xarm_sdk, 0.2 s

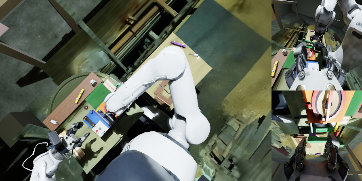R 303 -101 241, 1 -1 -100, 100 0 1, 68. L 337 112 425, -5 -100 -6, -95 3 31, 60. Camera 231 -151 1132, 7 -8 -99, -73 -68 0
right.set_servo_cartesian([302.5, -100.6, 241.2, 179.6, 0.4, 90.0])
right.set_gripper_position(479)
left.set_servo_cartesian([337.4, 111.8, 425.1, 100.2, -71.6, -12.3])
left.set_gripper_position(427)

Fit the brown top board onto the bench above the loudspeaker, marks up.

right.set_servo_cartesian([286.4, -134.3, 239.4, 179.2, 0.9, 90.5])
right.set_gripper_position(488)
left.set_servo_cartesian([323.8, 86.4, 433.3, 94.4, -68.2, -12.3])
left.set_gripper_position(428)
